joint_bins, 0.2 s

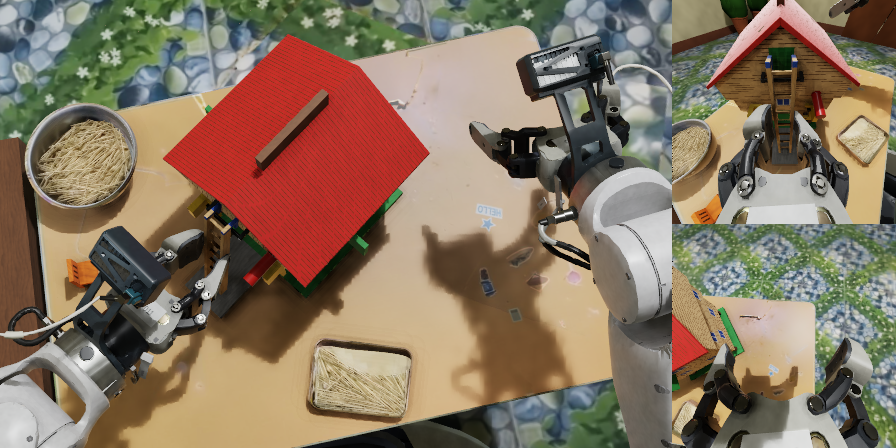R joints -99 -78 93 -127 -76 -4 66, 454 -232 170, 80 14 -58, 17 -99 -1, 126. L joints 113 -67 -79 -109 78 -34 -1, 362 103 131, 62 -75 -22, -77 -64 1, 26. Camera 164 8 949, 25 -4 -97, -14 -99 0

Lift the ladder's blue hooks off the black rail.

128 128 128 128 128 128 128 255 149 141 113 116 122 123 139 31
